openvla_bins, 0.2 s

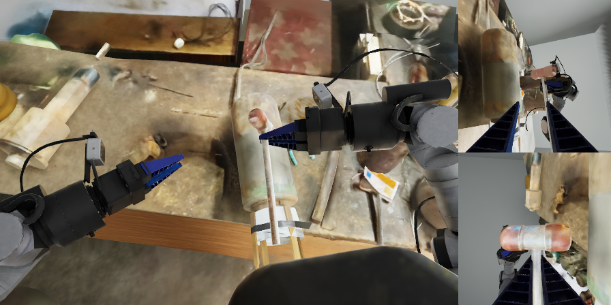R 72 -29 567, -95 2 30, 28 46 84, 13. L -100 17 535, 78 -47 42, 24 -39 -89, 41. Camera 719, 0 -46 -89

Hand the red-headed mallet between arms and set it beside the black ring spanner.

98 118 126 131 93 131 0 155 120 127 119 155 116 99
